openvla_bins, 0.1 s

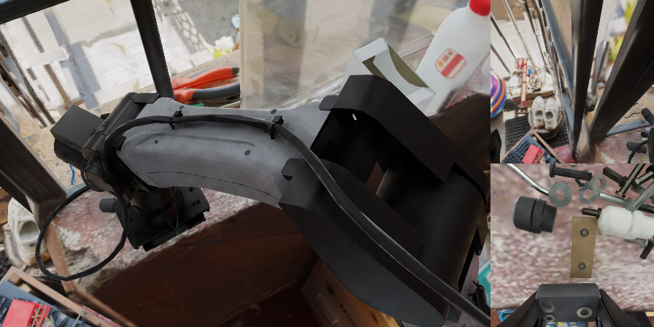R -101 90 626, 1 46 89, 87 -45 22, 36. L -321 -9 355, -21 -47 86, 97 -23 11, 98. Camera 616, 0 -45 -89

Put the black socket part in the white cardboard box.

130 121 118 129 126 123 79 128 128 128 128 128 128 255
